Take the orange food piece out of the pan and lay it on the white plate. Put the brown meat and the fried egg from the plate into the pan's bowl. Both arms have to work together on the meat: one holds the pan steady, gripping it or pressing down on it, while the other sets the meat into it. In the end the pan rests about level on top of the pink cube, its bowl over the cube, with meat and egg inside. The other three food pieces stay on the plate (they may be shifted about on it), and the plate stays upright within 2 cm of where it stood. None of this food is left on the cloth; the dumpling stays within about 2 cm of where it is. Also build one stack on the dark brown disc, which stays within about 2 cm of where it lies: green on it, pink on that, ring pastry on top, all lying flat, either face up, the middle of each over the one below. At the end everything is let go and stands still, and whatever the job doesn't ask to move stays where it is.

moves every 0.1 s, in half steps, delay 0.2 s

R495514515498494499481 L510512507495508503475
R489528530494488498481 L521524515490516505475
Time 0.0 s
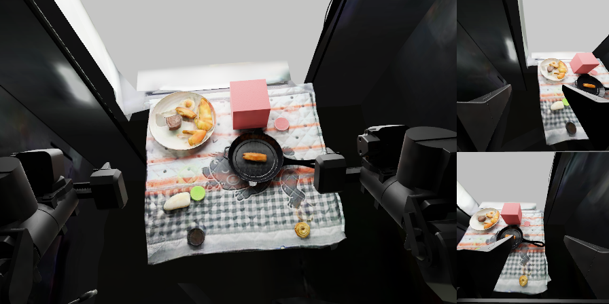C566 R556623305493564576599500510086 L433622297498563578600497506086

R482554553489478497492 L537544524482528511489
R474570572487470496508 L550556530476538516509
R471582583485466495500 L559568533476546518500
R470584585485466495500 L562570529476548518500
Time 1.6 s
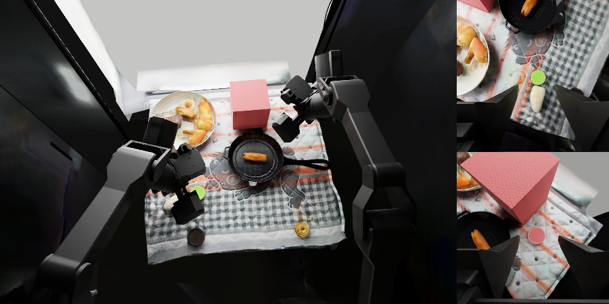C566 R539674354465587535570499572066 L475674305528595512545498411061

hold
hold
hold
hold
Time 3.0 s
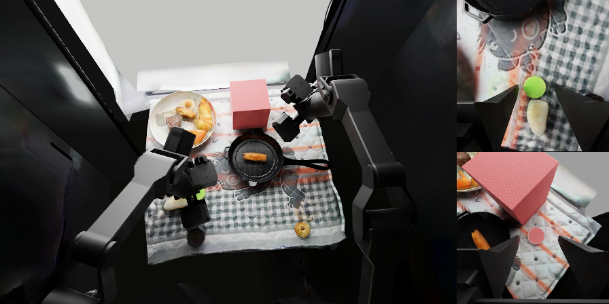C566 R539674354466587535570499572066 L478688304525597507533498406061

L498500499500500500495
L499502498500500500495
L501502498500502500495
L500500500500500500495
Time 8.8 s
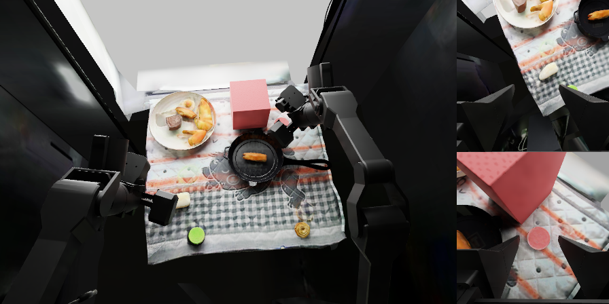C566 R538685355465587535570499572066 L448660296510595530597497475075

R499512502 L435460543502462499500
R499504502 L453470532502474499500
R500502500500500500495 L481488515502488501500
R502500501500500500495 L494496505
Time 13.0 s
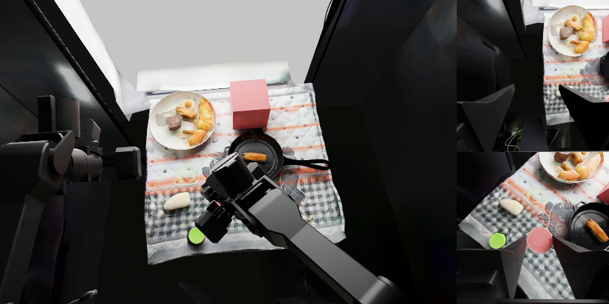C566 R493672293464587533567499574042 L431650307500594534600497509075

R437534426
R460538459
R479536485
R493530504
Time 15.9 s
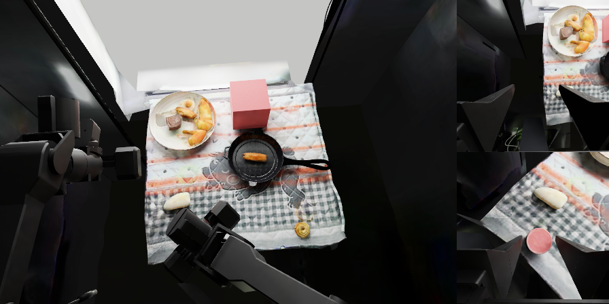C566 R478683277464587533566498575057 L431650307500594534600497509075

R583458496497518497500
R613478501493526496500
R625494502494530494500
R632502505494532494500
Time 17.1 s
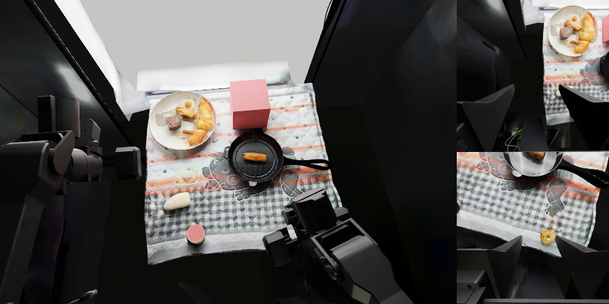C566 R538674278489593535594498534057 L431650307500594534600497509075

R508500500
hold
hold
hold
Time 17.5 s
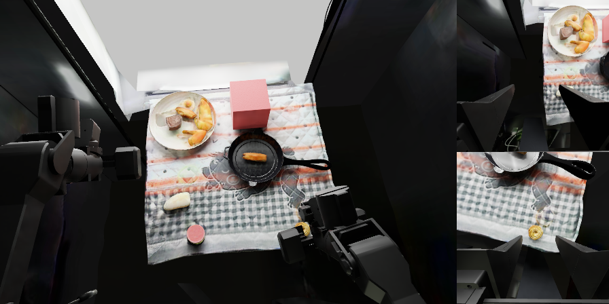C566 R546674278491594534596498529057 L431650307500594534600497509075

hold
R499516502
R496532505
R496548507
R495556509
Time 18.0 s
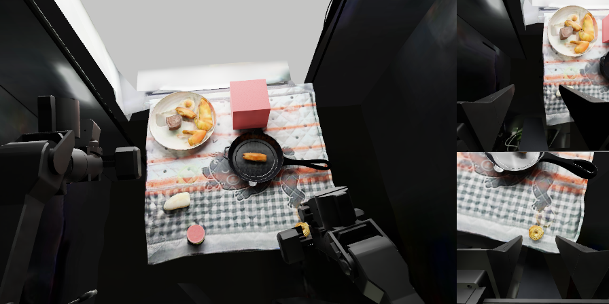C566 R546676278491594534596498529057 L431650307500594534600497509075

R496548507
R496532505
R499522504
R499520502
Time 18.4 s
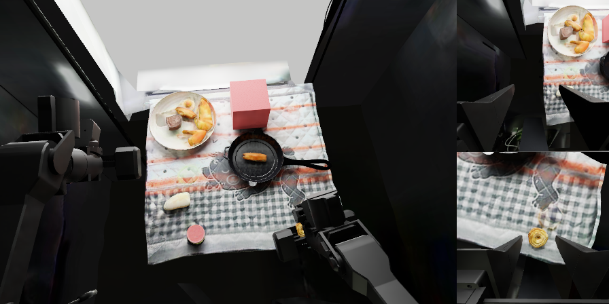C566 R545685279491594534596499529057 L431650307500594534600497509075

R499512502
hold
R500500500498500501495
R500500500498500501495
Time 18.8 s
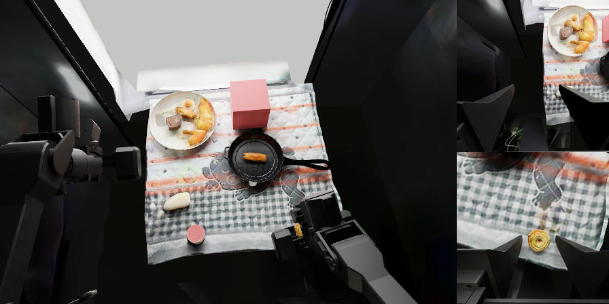C566 R545688280491594534596499529057 L431650307500594534600497509075

R500498500500500500495
R500500500500500500495
R500500500500500500495
R500500500500500500495
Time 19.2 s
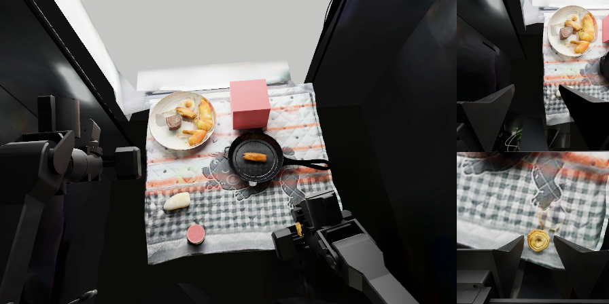C566 R545688280491594533596499528047 L431650307500594534600497509075

R500500500500500500495
R500500500500500500495
R500500500500500500495
R500500500500500500495
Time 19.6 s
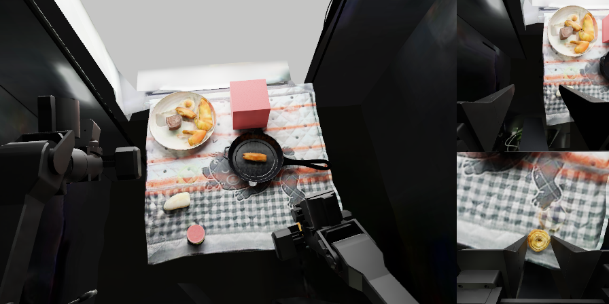C566 R545688280491594534596499528038 L431650307500594534600497509075

R500500500500500500495
R501482496500500500508
R502466492
R502456494
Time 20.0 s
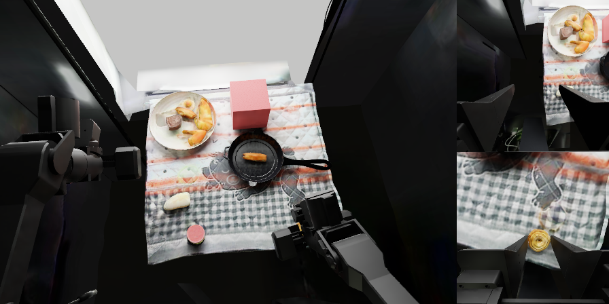C566 R545688280491594534596499528037 L431650307500594534600497509075

R502456494
R501474496
R499492498
hold
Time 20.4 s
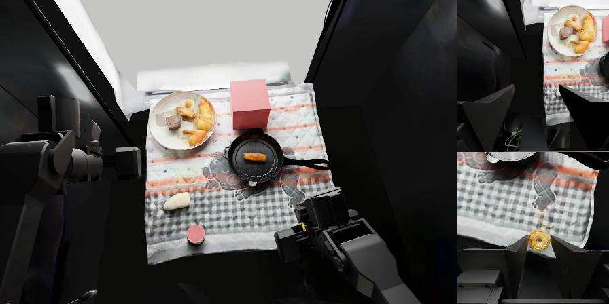C566 R546680279491594533596499528037 L431650307500594534600497509075

hold
hold
hold
R479496500500496500500
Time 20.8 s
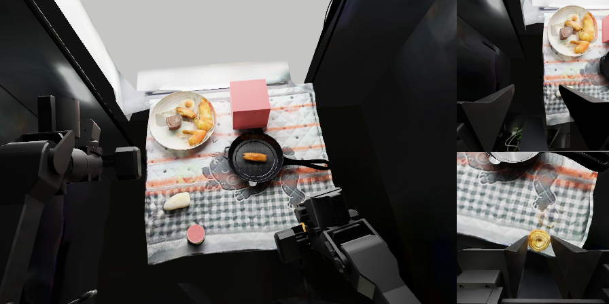C566 R545680278491594533596499529037 L431650307500594534600497509075

R459494498500492500500
R421490497500486500500
R397488494500480500500
R381486493500476500500
R378486494500476500500
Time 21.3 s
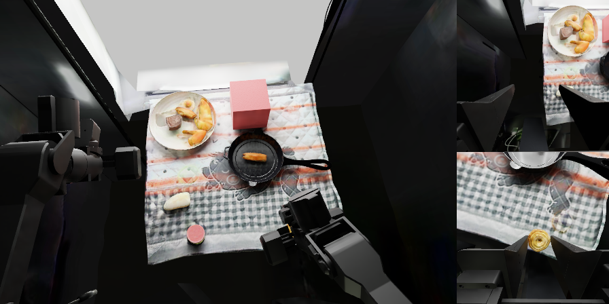C566 R534679278488594533593499536037 L431650307500594534600497509075

R376484494500476500500
R376484494500476500500
R376486494500476500500
R376486494502476501500
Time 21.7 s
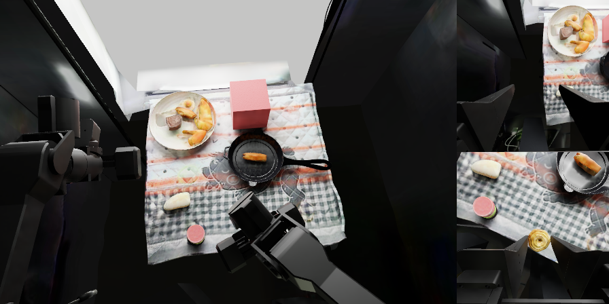C566 R510676277483594530586499551037 L431650307500594534600497509075

R382498496502478501500
R390510496500478500500
R431524500498486499500
R463532504
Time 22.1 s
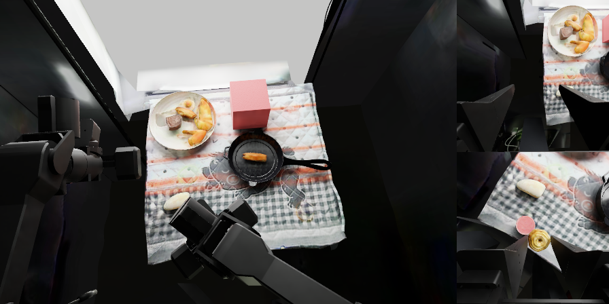C566 R486675276478594528576499565037 L431650307500594534600497509075

R488532505
R493526502
R498514499
R500504500
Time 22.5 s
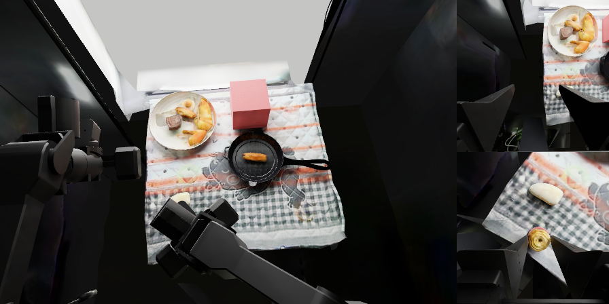C566 R478680277477594526573499568037 L431650307500594534600497509075

hold
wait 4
R500500500500500500515 L501502482
R500502500500500500515 L502500465
R500500500500500500508 L502502438
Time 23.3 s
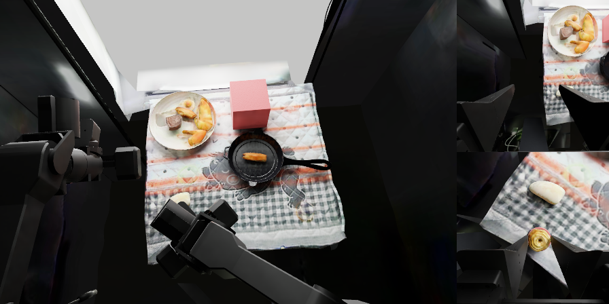C566 R478681277477594526573499568040 L431650307500594534600497509075

L503504421
R502480499 L502504432
R507462498 L503504449498498499500
R530452524503492503500 L501500475
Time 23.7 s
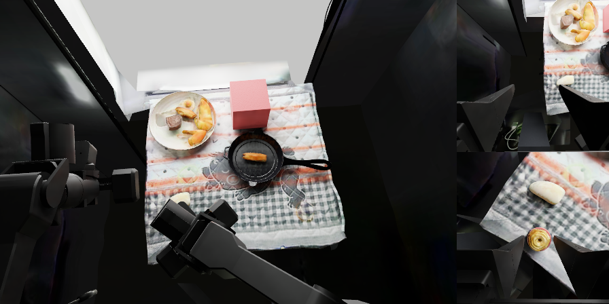C566 R478681277477594526573499568050 L431650294500594534600497509075

R551454551505486504500 L500500492
R569474582507480504495
R574492594506478506495
R578500601506476508500
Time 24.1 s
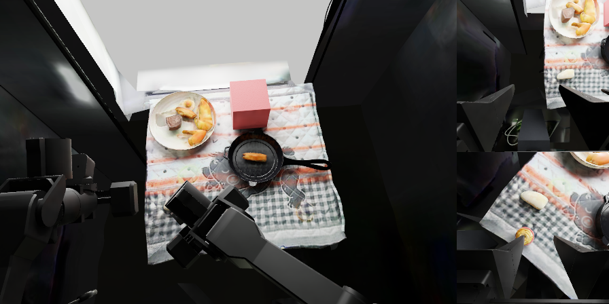C566 R484673282475593527570499571050 L431650290500594534600497509075

R578500601506476506500
R579502599505476506500
R578498601506476508500
R575500596504476507500
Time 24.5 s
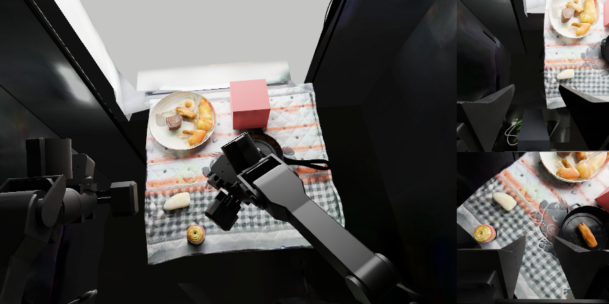C566 R501672304465590525557499582044 L431650290500594534600497509075

R572500593505478506500
R554498571503482505500
R539500550503488505500
R516502522501494502500
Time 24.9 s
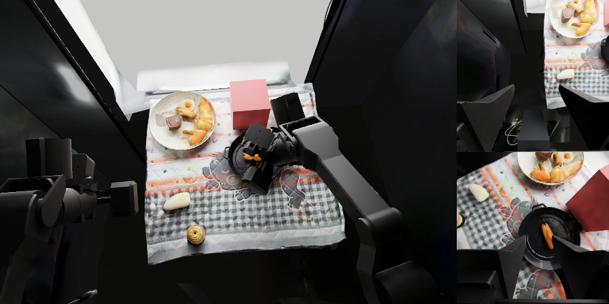C566 R516672323458588521544499590044 L431650290500594534600497509075

R506502508
hold
hold
hold
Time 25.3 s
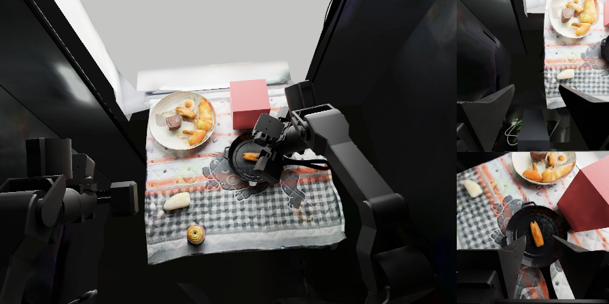C566 R520672327455587520540499592044 L431650290500594534600497509075

hold
R495516503
R494530505
R490550505
R488558507
R488546505
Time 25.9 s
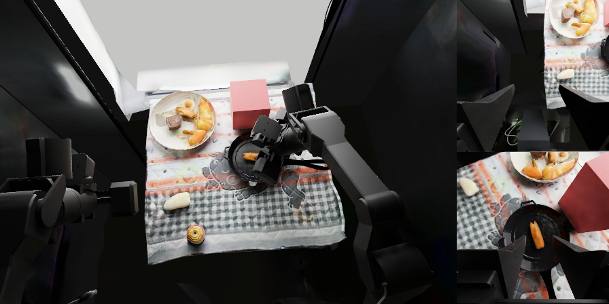C566 R519676328455587520540499592044 L431650290500594534600497509075

R493532502
R495520503
R495520503
R496510501
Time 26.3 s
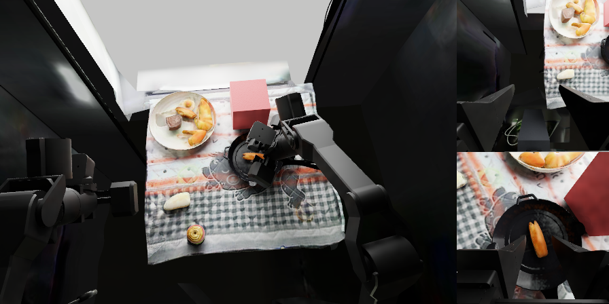C566 R517684329455587520540499592044 L431650290500594534600497509075

R498504499
R501502498500500500495
R502502501500500500495
R500502500500500500492
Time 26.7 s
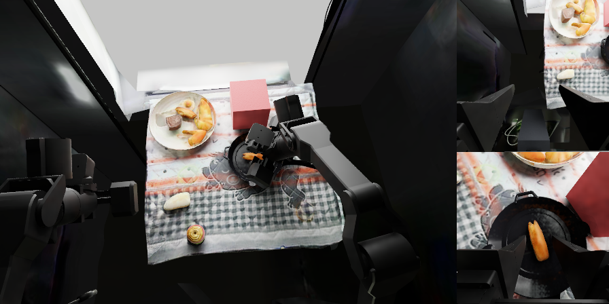C566 R517686329455587520540499592043 L431650290500594534600497509075

R500500500500500500492
R499500498500498500492
R500500500500500500492
R500500500500500500492
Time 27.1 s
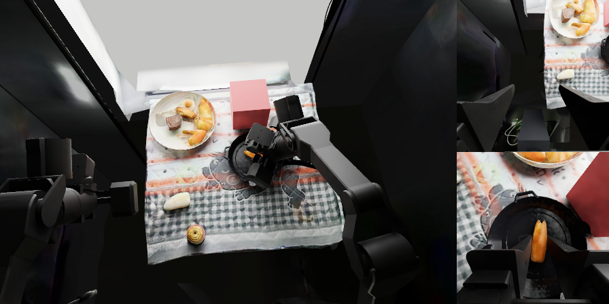C566 R517686329455587520540499592026 L431650290500594534600497509075

R500500500500500500492
R500500500500500500492
R500500500500500500495
R500500500500500500492
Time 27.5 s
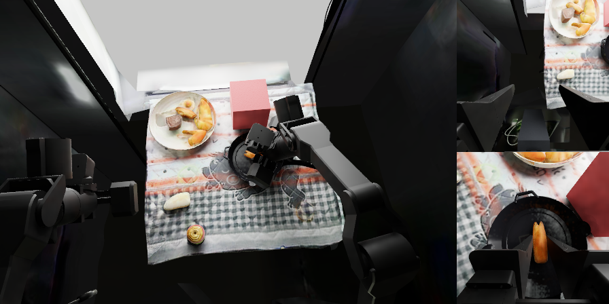C566 R517686329455587520540499592021 L431650290500594534599497509075

R500500500500500500495
R500500500500500500495
R505482497500500500506
R508466494
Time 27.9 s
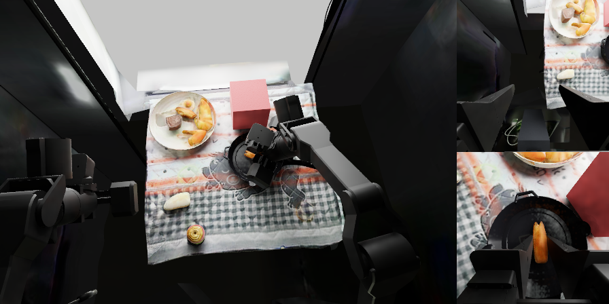C566 R517686329455587520540499592021 L431650290500594534599497509075

R510456495
R509456497
R505476497
R501492498
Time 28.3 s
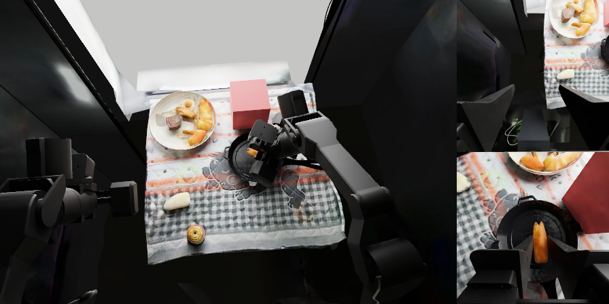C566 R518680328456587520541500591021 L431650290500594534599497509075

hold
hold
R484484504501500502500
R467470507501504502500
R438448512503508505500
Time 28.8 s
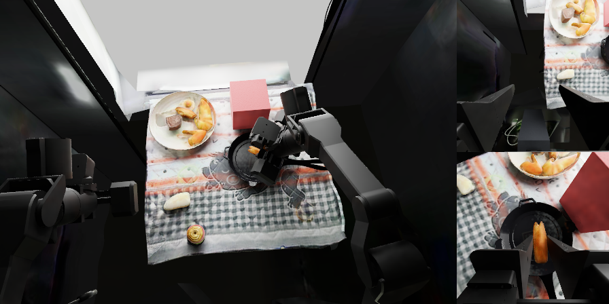C566 R518677328455587520540499591021 L431650290500594534599497509075

R416436516503512509500
R394442524505514512500
R385458528505516512500
R379480528507518512500
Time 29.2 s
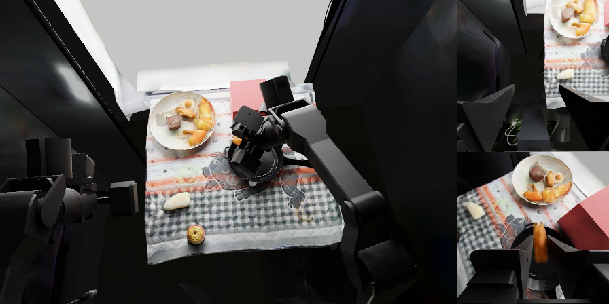C566 R507669330453585524545499589021 L431650290500594534599497509075

R376496529507518512500
R378516530507518511500
R381532527507518511500
R400556526506516508500
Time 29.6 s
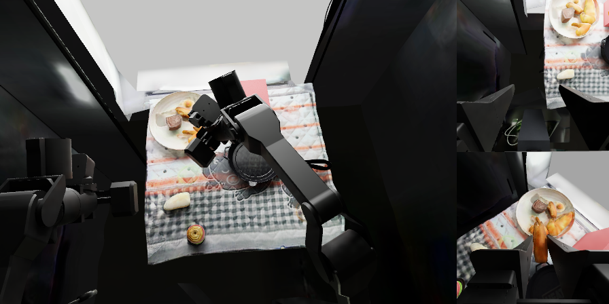C566 R480664337450579535556499583021 L431650290500594534599497509075

R415572526504512507500
R447564522503506505500
R471550514
R486532510
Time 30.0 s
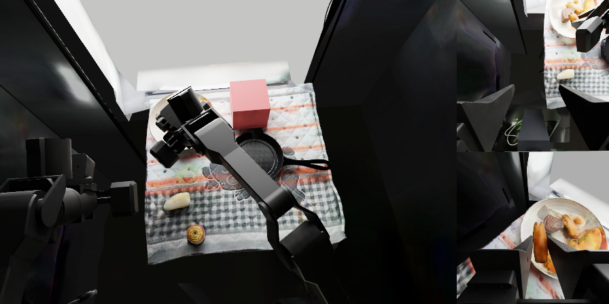C566 R461676342450575542564499577021 L431650290500594534599497510075

R491522508
R497512503
hold
hold
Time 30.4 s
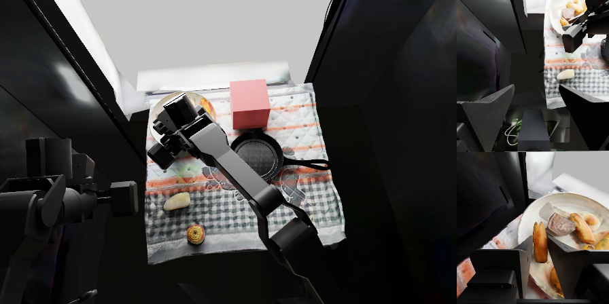C566 R459683344449575543564500577021 L431650290500594534599497510075

hold
R498500499500500500516
R500502500500500500516
R500502500500502500510
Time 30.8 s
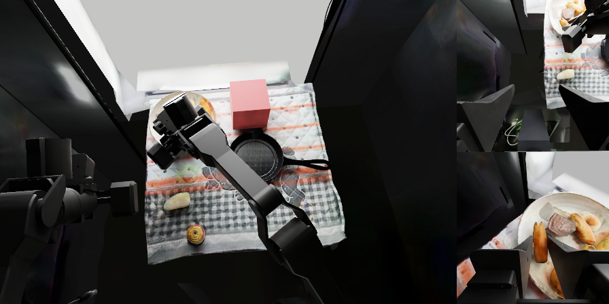C566 R458683344449575543564499577023 L431650290500594534599497510075

hold
hold
hold
hold
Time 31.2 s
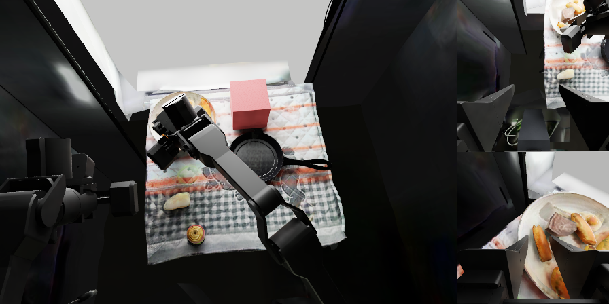C566 R458683344450575543565499576035 L431650290500594534599497510075

hold
hold
R508482494
R516462488
R549446475499494498500 L507506519502504501495
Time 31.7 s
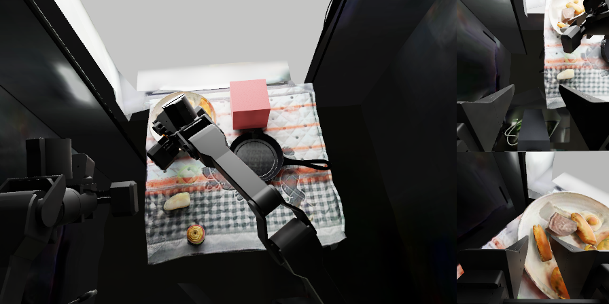C566 R458683343450575543565499576035 L431650290500594534599497510075

R576444463495490494500 L516512538504508501495
R604458454495486490505 L527520571506512502495
R616466449493484489505 L535526592508516500500
R621472447493482489500 L541532606508518500500
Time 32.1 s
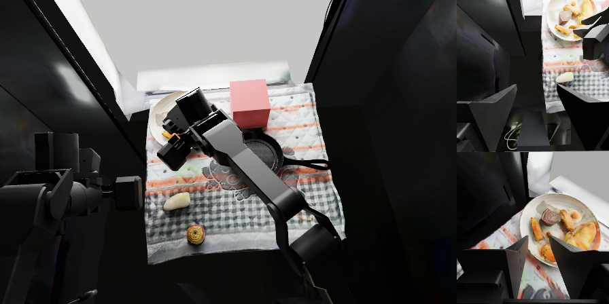C566 R469673338450577540561499579036 L434652295501594535600497506069

R621474445493482489500 L542532611510518501500
R620474449495482488500 L545532614511520499500
R622476449493482488500 L543532613511520499500
R626490463494480486500 L544532611509520498500
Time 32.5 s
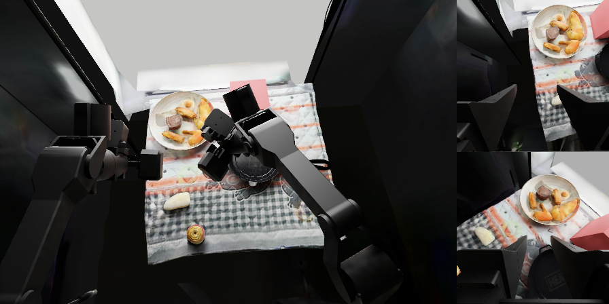C566 R493666327451582530551499586039 L442659316505591540600497494068

R631504475494476486500 L544532611509518498500
R630522491494474484500 L543530607509518498500
R629532503494474484500 L541530605509518498500
R622538512495476482500 L532522581507514498500
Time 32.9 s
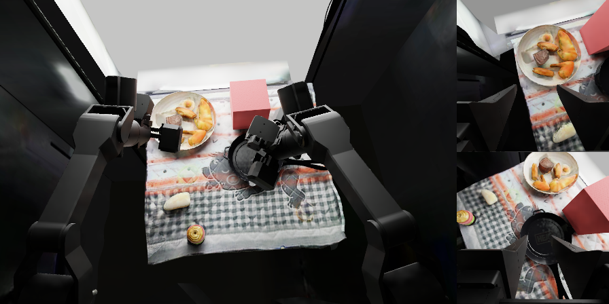C566 R519665321456588519538499593039 L450667339511589544598497481068

R619540513495476482500 L521516556504510499500
R593532511498480487500 L509506526
R566522510498486491500 L504502507
R532510505499494496500
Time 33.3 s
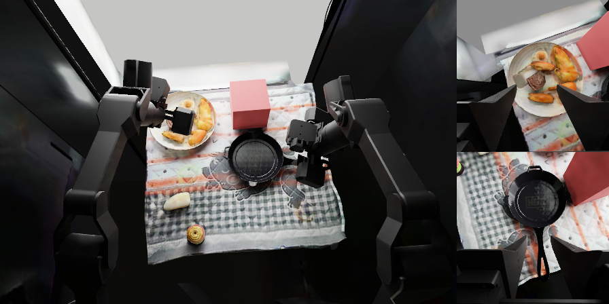C566 R543672322464593508521499598039 L456671353516587546596497472068

R510504501
hold
hold
hold
